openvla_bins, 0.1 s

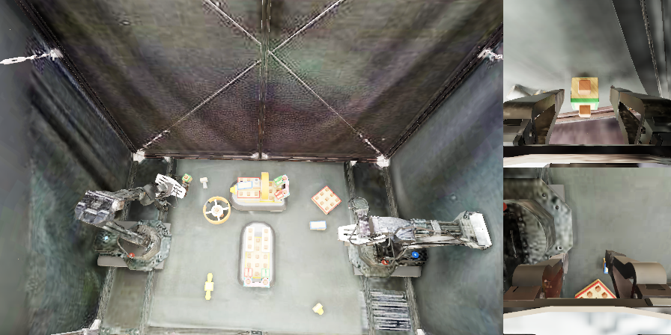R 362 266 1015, 0 44 90, -100 -3 1, 45. L -312 60 1313, 33 -14 93, -86 -46 23, 52. Camera 1228, 0 -44 -90

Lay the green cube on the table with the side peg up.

128 128 128 128 128 128 217 129 129 128 128 128 128 255
